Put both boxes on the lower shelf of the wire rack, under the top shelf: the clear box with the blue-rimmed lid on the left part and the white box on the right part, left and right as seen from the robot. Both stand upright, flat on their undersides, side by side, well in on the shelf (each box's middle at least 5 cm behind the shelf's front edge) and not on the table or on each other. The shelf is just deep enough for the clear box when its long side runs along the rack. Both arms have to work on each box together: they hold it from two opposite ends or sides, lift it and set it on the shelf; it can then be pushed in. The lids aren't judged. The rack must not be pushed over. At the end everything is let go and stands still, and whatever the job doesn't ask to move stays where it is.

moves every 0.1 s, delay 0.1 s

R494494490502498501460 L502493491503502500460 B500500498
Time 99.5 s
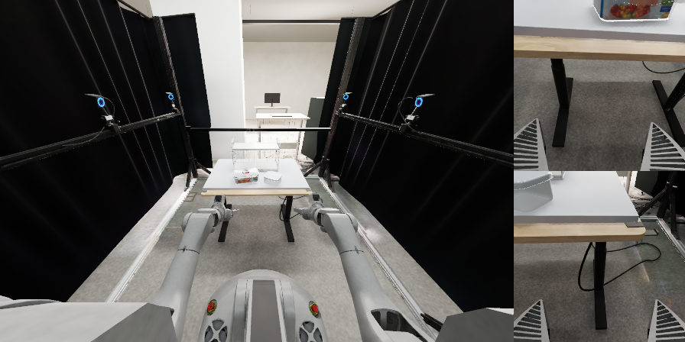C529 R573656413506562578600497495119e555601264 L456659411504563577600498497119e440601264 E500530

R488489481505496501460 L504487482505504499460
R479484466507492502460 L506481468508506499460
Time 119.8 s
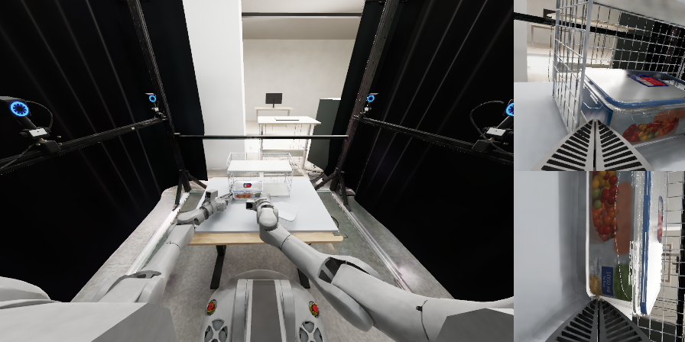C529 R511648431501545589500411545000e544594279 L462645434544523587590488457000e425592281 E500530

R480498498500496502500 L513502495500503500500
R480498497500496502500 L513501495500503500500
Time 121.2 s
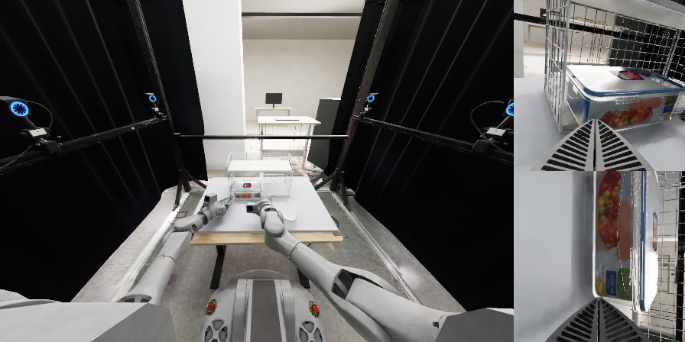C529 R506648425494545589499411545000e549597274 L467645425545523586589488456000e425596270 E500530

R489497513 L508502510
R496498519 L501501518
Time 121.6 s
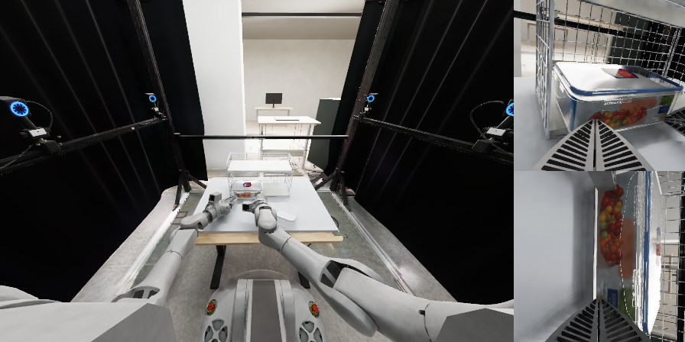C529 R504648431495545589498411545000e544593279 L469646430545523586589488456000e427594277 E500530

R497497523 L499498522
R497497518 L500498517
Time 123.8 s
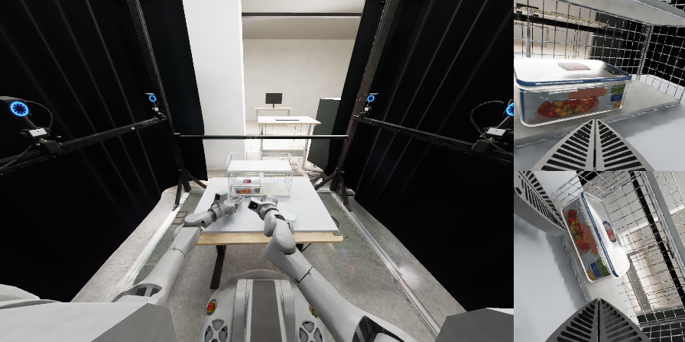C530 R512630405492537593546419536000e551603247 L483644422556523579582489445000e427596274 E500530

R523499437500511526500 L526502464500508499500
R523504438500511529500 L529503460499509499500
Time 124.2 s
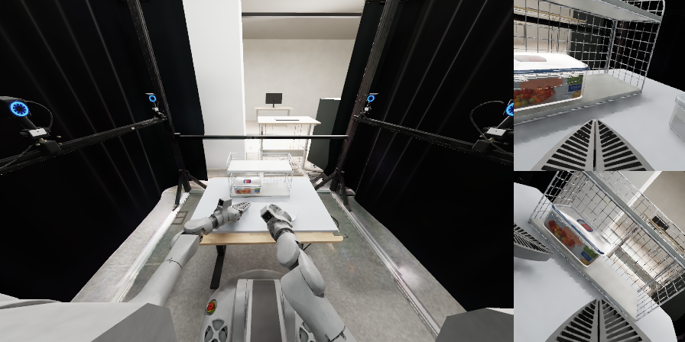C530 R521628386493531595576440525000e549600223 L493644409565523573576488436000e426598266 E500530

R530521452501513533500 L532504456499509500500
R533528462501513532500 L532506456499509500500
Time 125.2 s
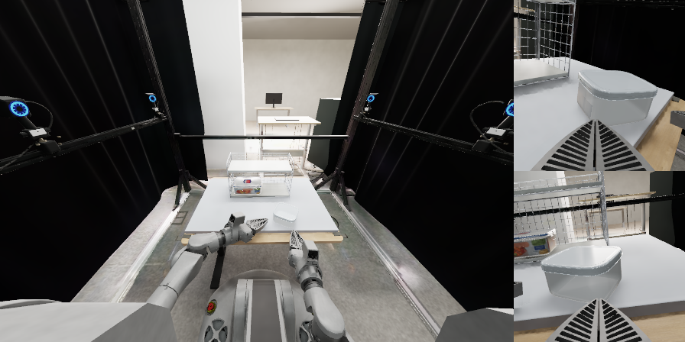C529 R546647365502524597599511495000e544591204 L514646381579523557560489421000e425600254 E500530

R496499500 L499501499
R496499500
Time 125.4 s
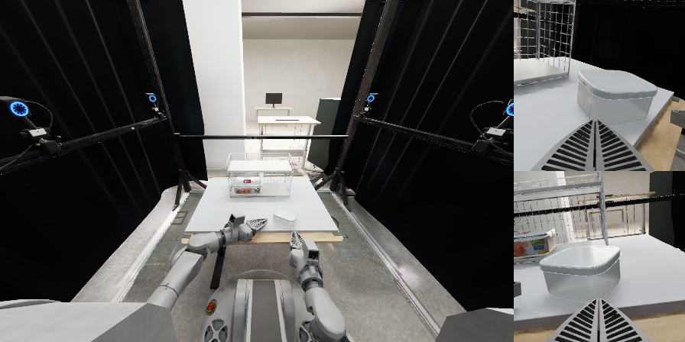C529 R546647365502524597599510495000e545591204 L514646381579523557560489421000e425600254 E500530

R496499500
R496499500
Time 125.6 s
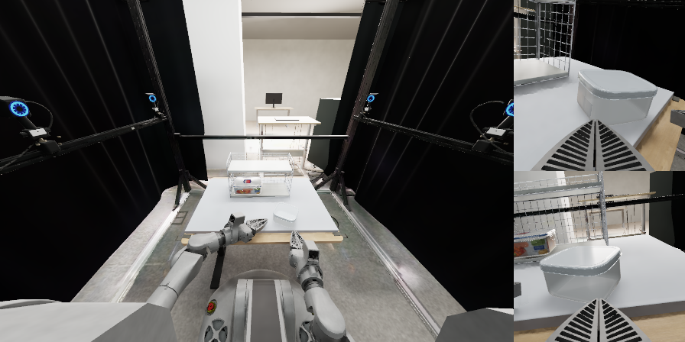C529 R545647365502524597599511496000e545591204 L514646381579523557560489421000e425600254 E500530

R498500499
hold
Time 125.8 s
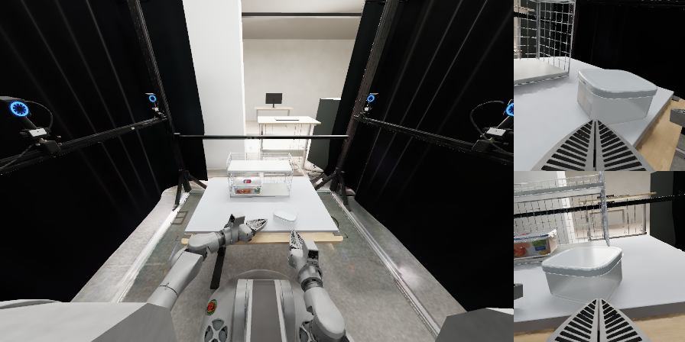C529 R545647365501523597599511496000e545591204 L514647381579523557560489421000e425600254 E500530

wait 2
R502501505 L503501505
R505502511 L506501510
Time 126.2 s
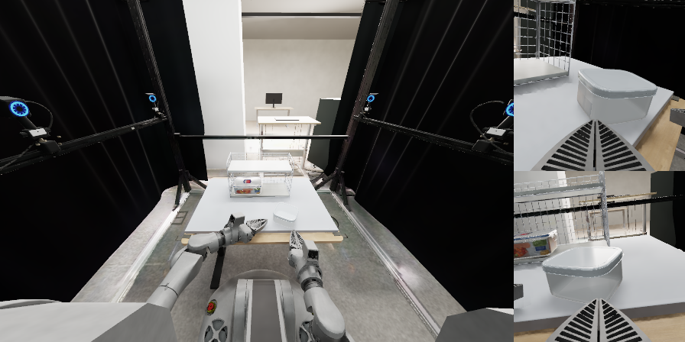C529 R545647366501523597599511496000e545592205 L514647381579524557560488421000e425600255 E500530

R510503518 L511500518
R514503521 L512499523
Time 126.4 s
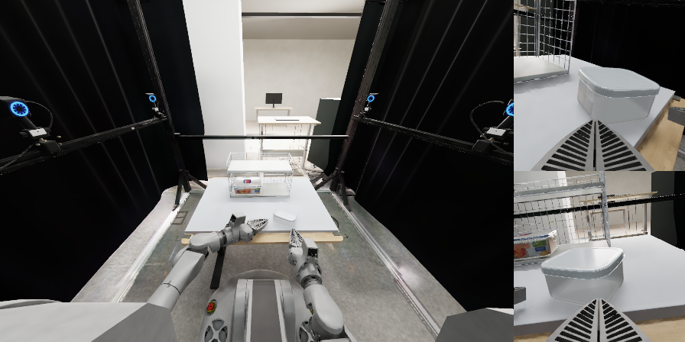C529 R546647369501524597599511496000e546593207 L516648384579524556560487421000e426600258 E500530

R514502523 L512498525
R514502523 L512498525
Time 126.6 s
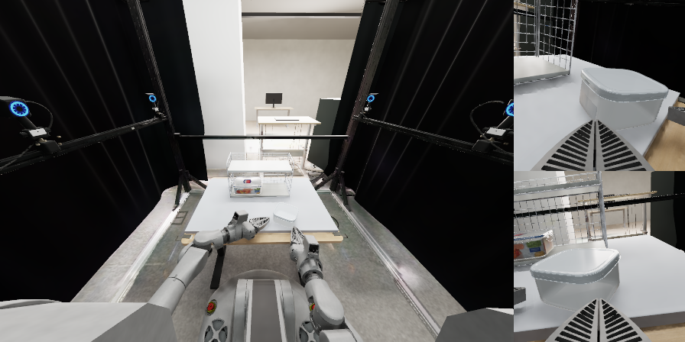C529 R548648372501524597599511496000e546595209 L518649387579524556560487421000e428600261 E500530

R512502519 L510498521
R510502515 L508497518
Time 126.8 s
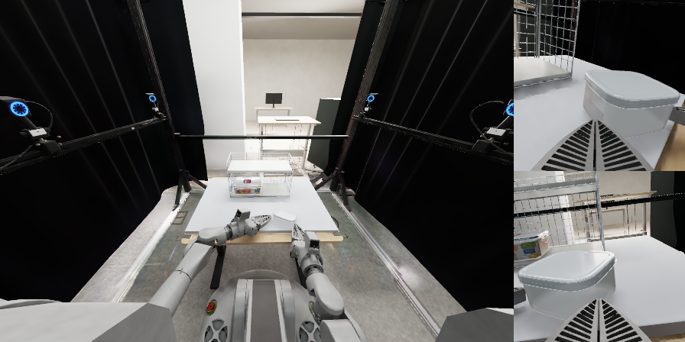C529 R550648376501524597599511496000e547596213 L520649391579524556560487421000e429599265 E500530

R502502510 L509497508
R495501507 L512497500
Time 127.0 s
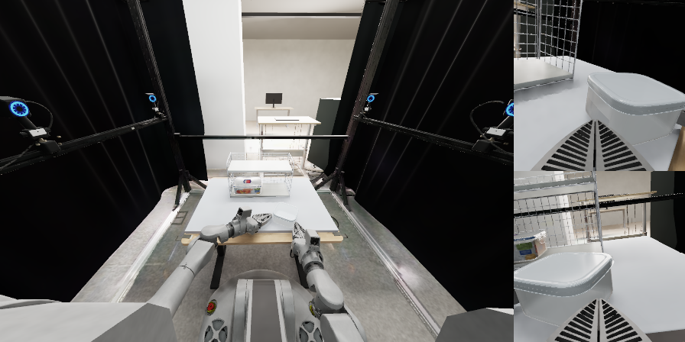C529 R551648378501523597599511496000e547597215 L522649393579523557560488421000e430599268 E500530

R492501504 L510497496
R491500502 L509499494
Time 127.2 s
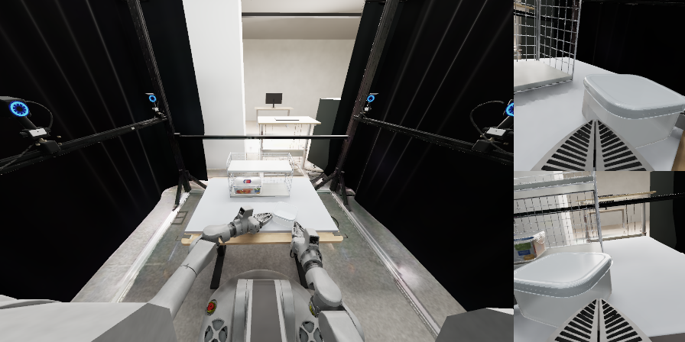C529 R551648379502523597599511495000e547598216 L523648394578523558561488422000e431599267 E500530

R491498501 L509497494
R492496501 L509495494
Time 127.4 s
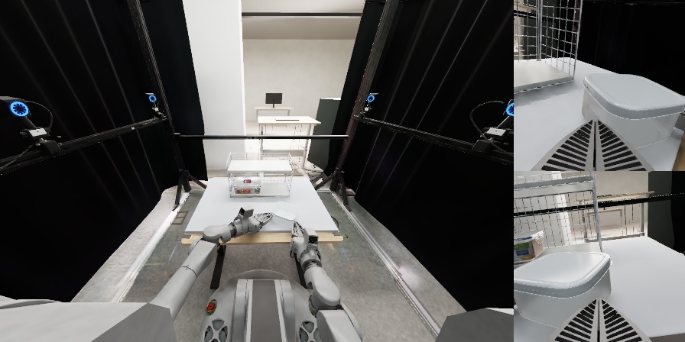C529 R551648380503524597599511494000e546597216 L523648394578524558562488422000e431599267 E500530

R492487501 L508486494
R492479500 L508478494
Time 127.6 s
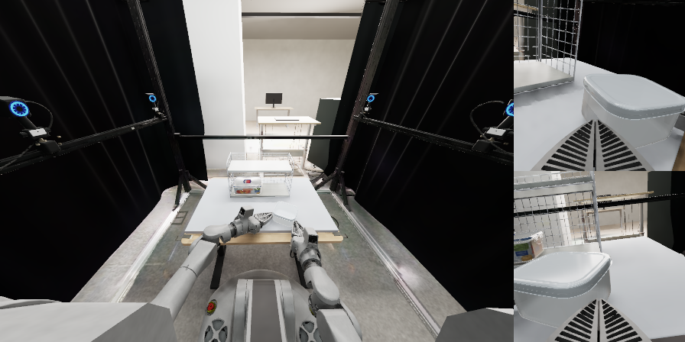C529 R551646380503524597599510494000e546597216 L523646394578524558562489422000e431600266 E500530

R491473499e504497491 L508473494
R490472498e504497490 L508471494
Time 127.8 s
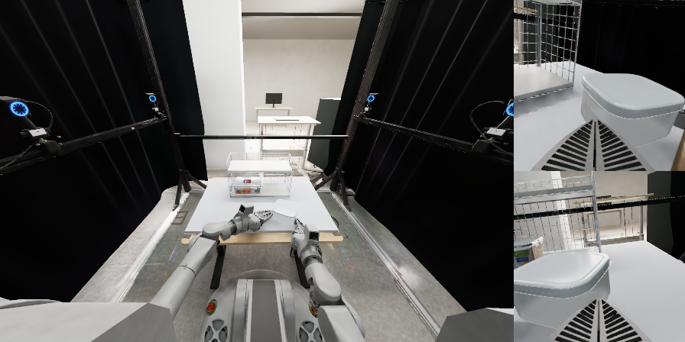C529 R551641380503524597599510494000e547597215 L523641394578524558562489422000e430600265 E500530

R490479498 L507476494
R490486498 L507483494
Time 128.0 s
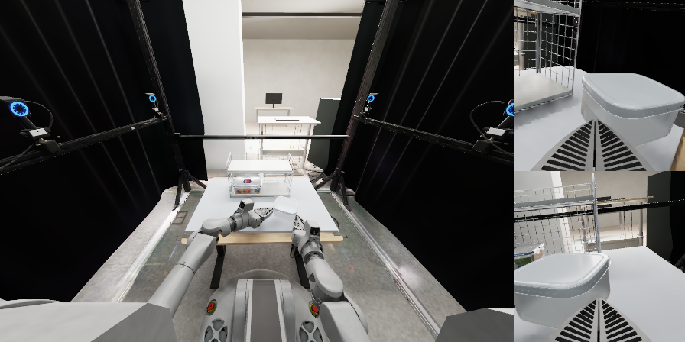C529 R551637380503523597599510494000e547597214 L523638394578524558562489422000e430600264 E500530

R491494498 L508491494
R491498498 L508495494
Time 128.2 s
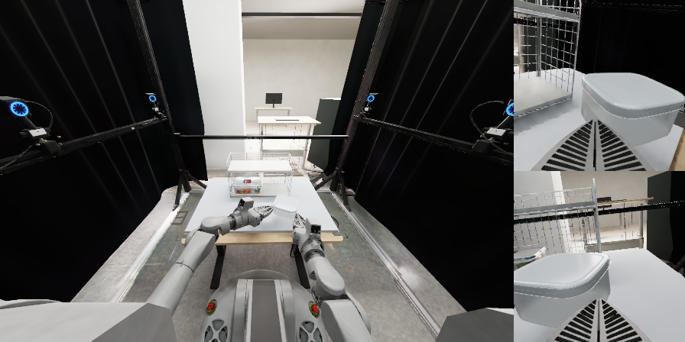C529 R551634380503523597599510494000e547596213 L523635394578524558562489422000e429600264 E500530

R491501498 L508497494
R491501499 L508497494
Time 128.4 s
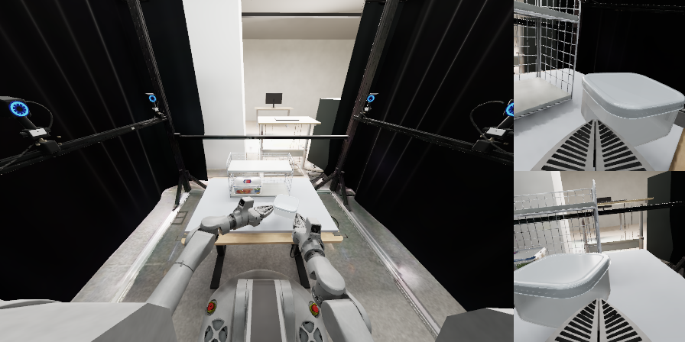C529 R551634380503523597599510494000e547596213 L523635393578524558562489422000e429600263 E500530

R491500499 L508497495
R491500499 L508497495
R491501499 L508497495
R491500499 L508497495
R491500505500495501500 L507497499500499499500
R491501512500492501500 L506497504500496499500
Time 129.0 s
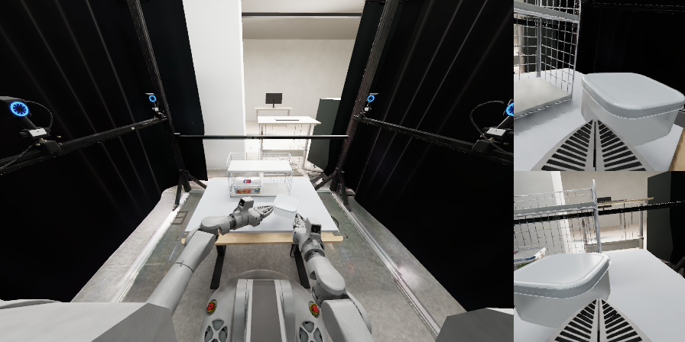C529 R551635380502524597599510496000e548597214 L523635394577524559563489423000e430600263 E500530

R492500524500488500500 L506496509500492499500
R493499531500486500500 L505496514500490499500
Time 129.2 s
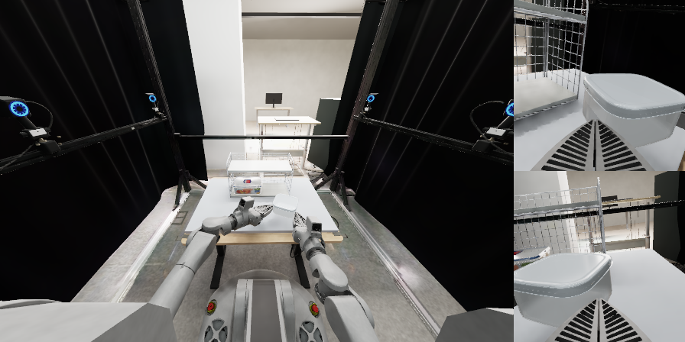C529 R550635384495524597599511502000e551599217 L522636397572524564568489428000e432601262 E500530

R494497537501485500500 L506496518500489499500
R494497541501485500500 L507496521500489499500
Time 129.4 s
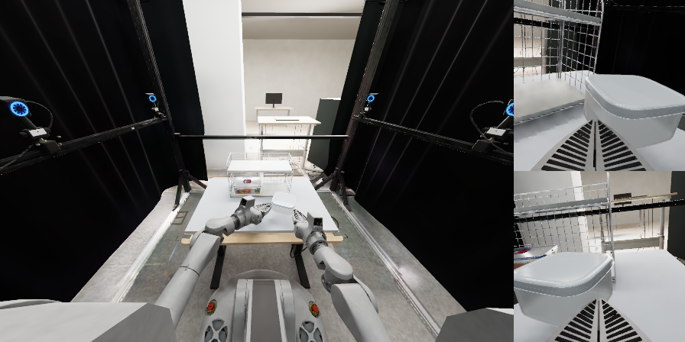C529 R550636391486524596599511512000e556602225 L521636402566525571575489434000e435602261 E500530

R493497543500485500500 L507495522500489498500
R493496543500486500500 L508496524500490498500
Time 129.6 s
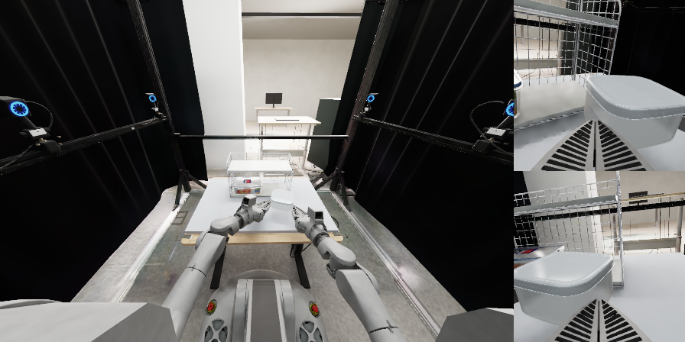C529 R550636399477524594597511521000e561604234 L519636407559525577581489442000e439602262 E500530

R493496543501488500500 L508496526501492499500
R492497543501488501500 L508497528501492499500
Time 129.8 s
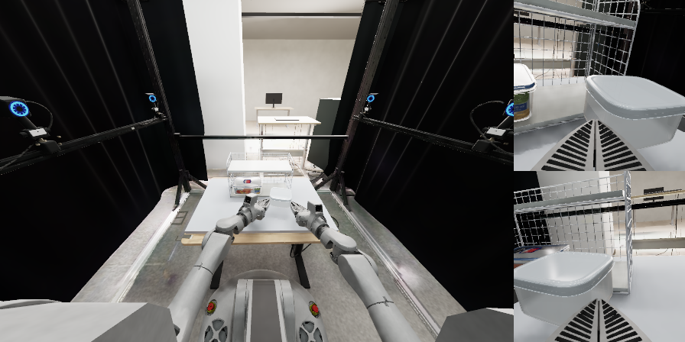C529 R549637405471525593596510527000e565604242 L519636411554525580584489447000e442602263 E500530

R491498544502489501500 L508499531501493499500
R491499545502491501500 L508501532501494499500
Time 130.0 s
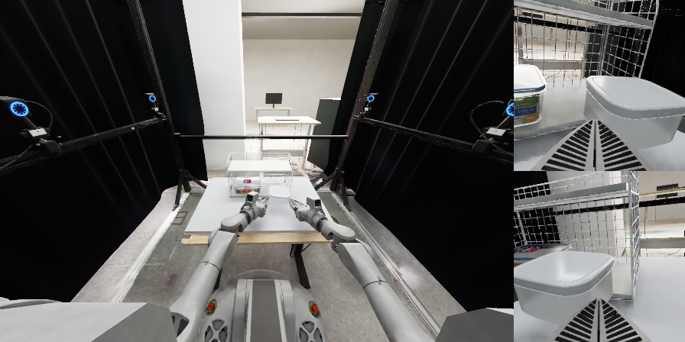C529 R549638416463525590593511535000e568603255 L518638418547525584588489454000e447601268 E500530

R488501542502494501500 L506503534
R486502538501496501500 L504504534
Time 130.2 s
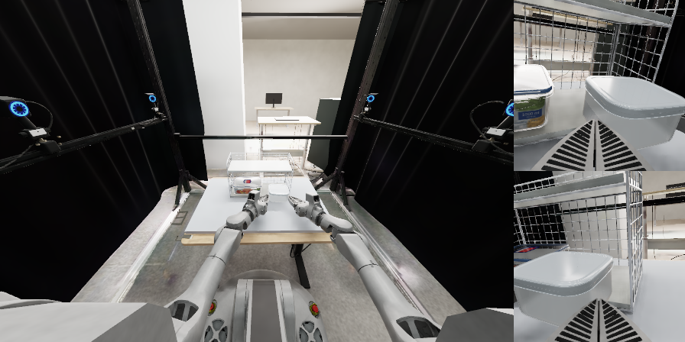C529 R549640424461525589592511538000e568601265 L518640425544525586590489457000e449600274 E500530

R485503531501497500500 L503503530
R487503526 L504502525
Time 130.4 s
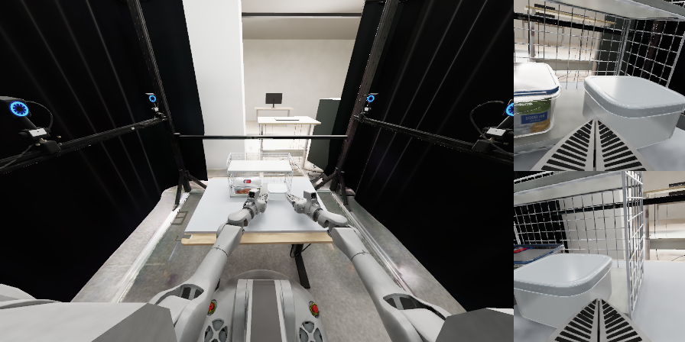C529 R548642429460525588592511538000e568600271 L517642430544525586590489457000e449597279 E500530

R488502517 L506500516
R489501510 L507499510
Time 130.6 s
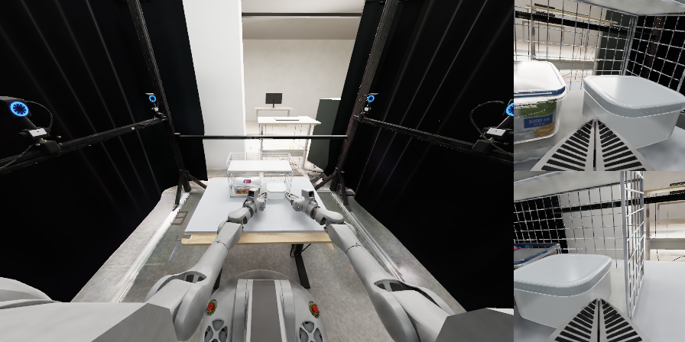C529 R548644434460525588592511539000e566597278 L516644435544525586590489457000e449594285 E500530

R490502503 L508500505
R490504500 L508501501
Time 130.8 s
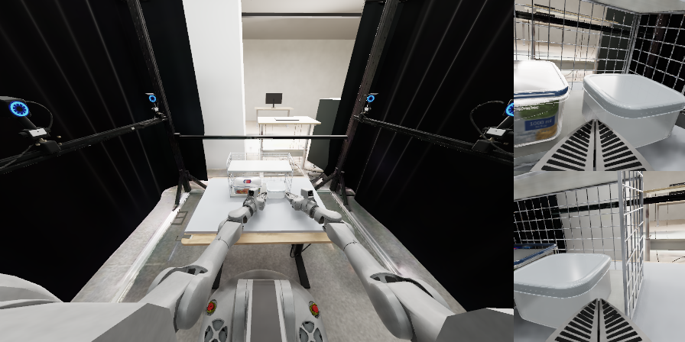C529 R548644436460524588592511538000e566596280 L516645436544525586590489457000e449593287 E500530

R490502498 L508498500
R490500498 L508497499e498497504
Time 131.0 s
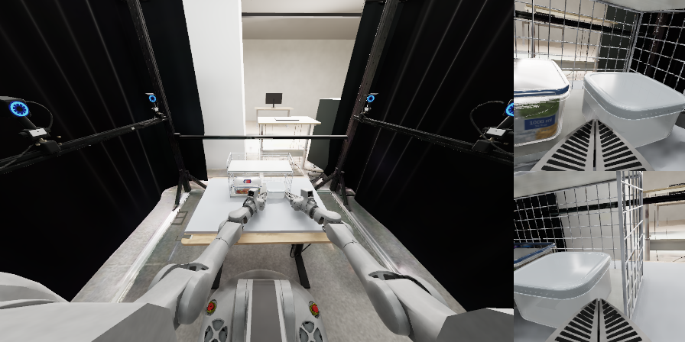C529 R548645436460524589592511538000e566596281 L516646436544524586590489457000e449593288 E500530

R490499497 L507497499
R490500497 L507497499
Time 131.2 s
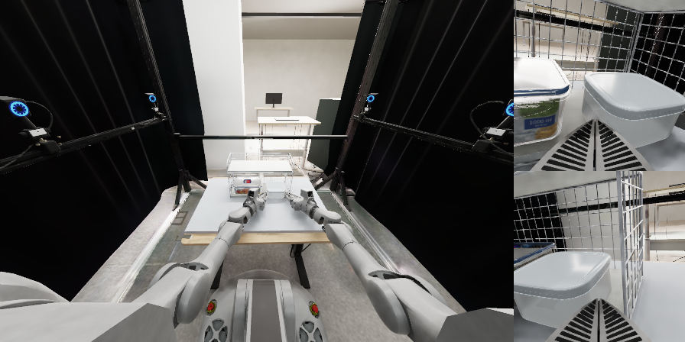C529 R548645436460524589592511538000e566596281 L516646436544524586590488457000e449592289 E500530

R490500497 L507497499
R490501497 L508497498
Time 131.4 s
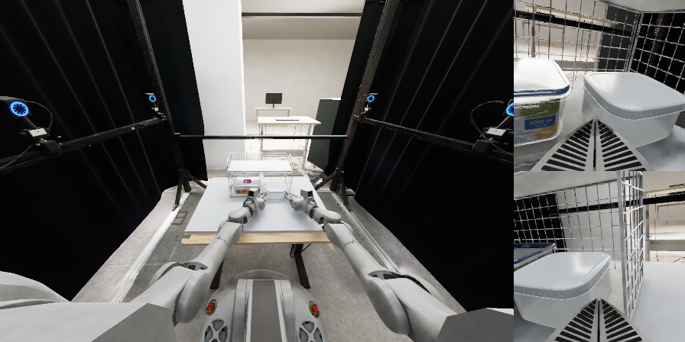C529 R548645436460524589592511538000e566595281 L516646436544524586590489457000e449592289 E500530

R490500497 L508497498
R490500497 L508496498
R490500497 L508496498
R494499498 L504496499
R498499498 L500496499
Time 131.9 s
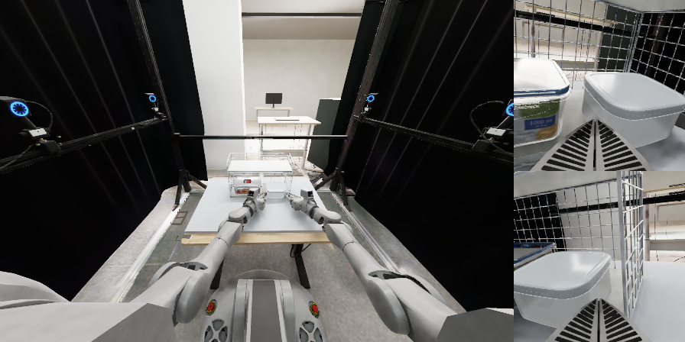C529 R547645436460524588592511539000e566595281 L516645436544524586590489457000e448592289 E500530

R501499498 L498496499
R504499499 L497497499
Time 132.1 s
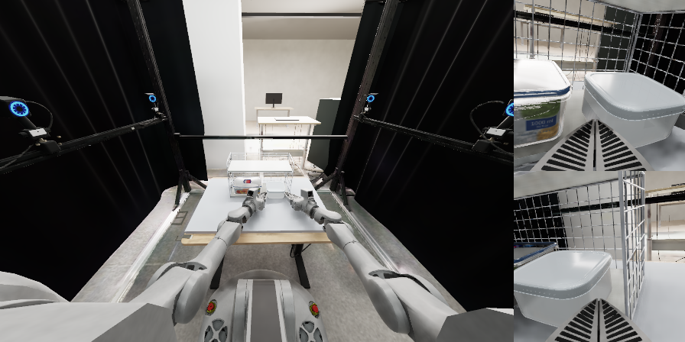C529 R547645435458524588591511540000e566595281 L516645436545524586589489456000e448592289 E500530

R504498492501498500500 L498497490501499499500
R503497484501497500500 L500496481501497499500
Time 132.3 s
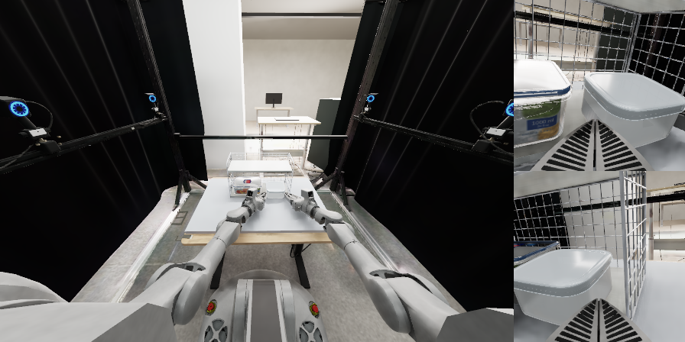C529 R547644435457524587590510542000e567596280 L516644435546523586589488456000e447594286 E500530

R499499476 L505500474
R495504471 L512501471
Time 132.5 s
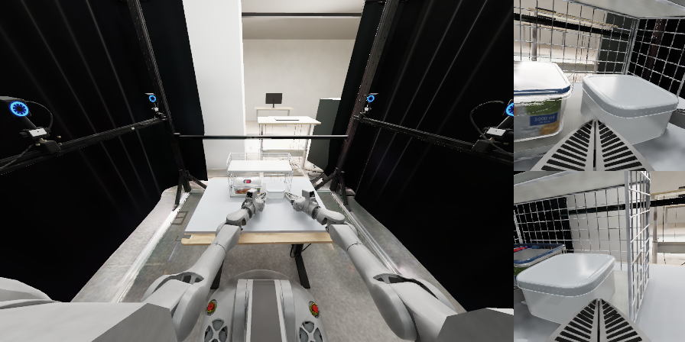C529 R546643431455523586589510544000e568598276 L516644430544523587590488458000e447597281 E500530

R488506480 L518501483
R483507491 L522501495
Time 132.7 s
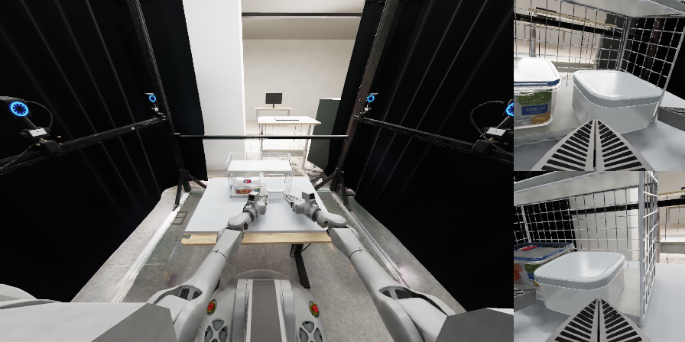C529 R544643426455523587590510543000e567599272 L519644426544523587590488458000e449598277 E500530

R485504504 L516499507
R492504511 L508496515
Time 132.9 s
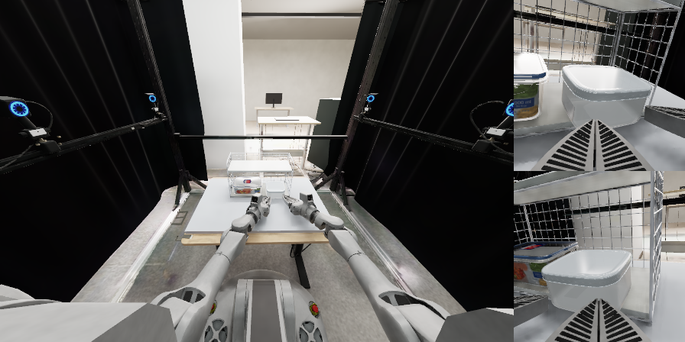C529 R541644426455523587590511543000e567600272 L522645426544524587590488458000e450598278 E500530

R499500521 L502495523
R499497526 L500494527
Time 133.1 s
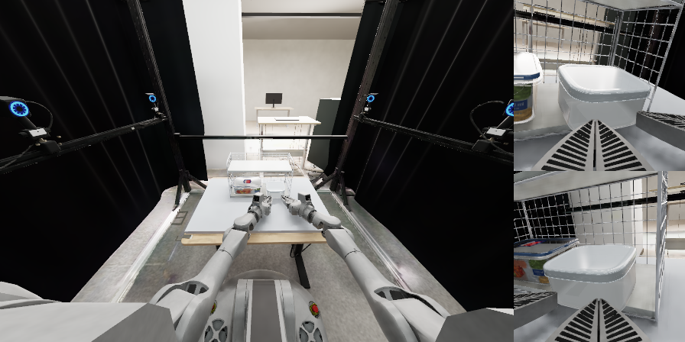C529 R541646430456524586590511543000e565598276 L523646429544524587590488458000e451596283 E500530

R498495527 L500492528
R498495526 L500492527e500476536
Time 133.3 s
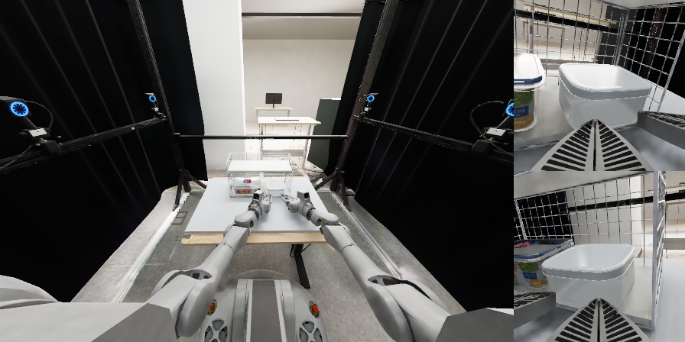C529 R541646435456524586590511543000e564595282 L523646434544524587590488458000e452592289 E500530

R498494520 L500492522e500478531
R498494515 L497493518
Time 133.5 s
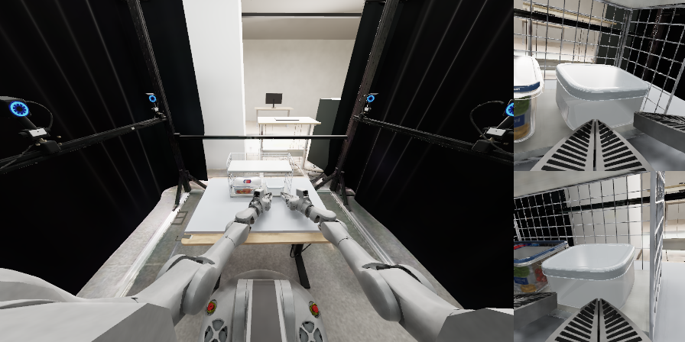C529 R541646438456524587590511542000e564593286 L524646437544524587590487458000e452589294 E500530

R498496508 L498493511
R498497503 L501493505
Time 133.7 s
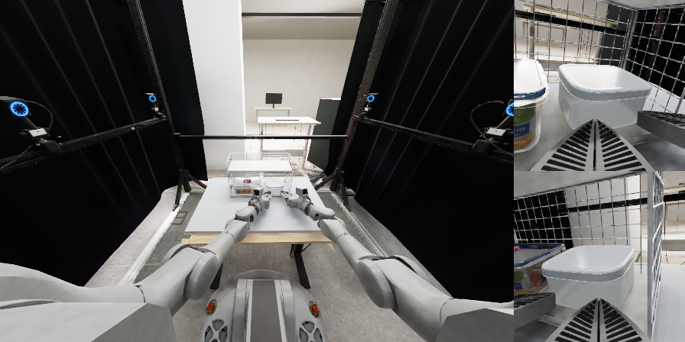C529 R541645440456524587590511542000e563591289 L523646440544524587590488458000e453586297 E500530

R498498500 L501495502
R498498500 L501496502
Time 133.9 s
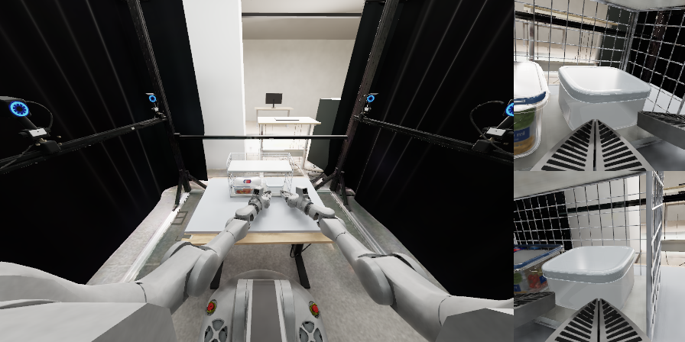C529 R541645441456524587590511542000e563590290 L523645440544523587590488458000e453585298 E500530

R498499500 L501496502
R498499500 L500496502
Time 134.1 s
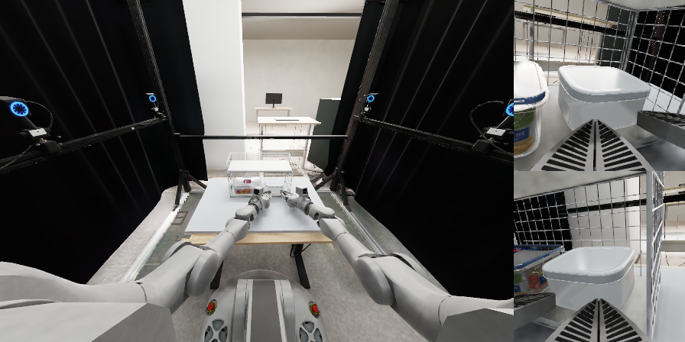C529 R541645441456524587590511543000e563590290 L523645440544523587590488458000e453585298 E500530

R498499500 L500497501
L500497501
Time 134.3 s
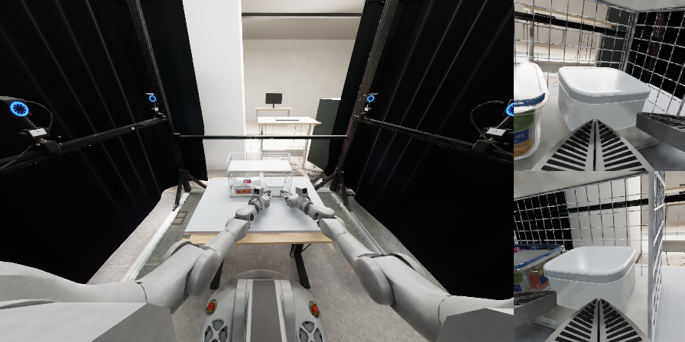C529 R540645441456524587590511543000e563590290 L523645441544523587590488458000e453585298 E500530

L500498501
hold
